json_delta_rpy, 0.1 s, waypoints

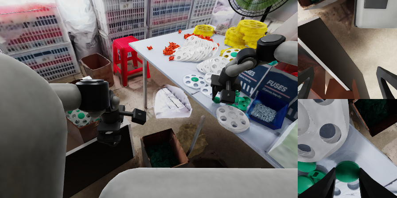R 489 -224 32, -1 0 -100, 29 96 0, 32. L 337 180 10, -3 0 -100, -100 -1 3, 89. Base. Camera 62 62 468, 70 0 -72, 0 -100 0

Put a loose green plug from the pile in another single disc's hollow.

{"right": {"position": {"x": 49.3, "y": -15.1, "z": 36.7}, "rotation": {"roll": -0.5, "pitch": -1.7, "yaw": -6.6}, "grip": 0.30}, "left": {"position": {"x": 0.1, "y": 0.0, "z": 0.1}}}
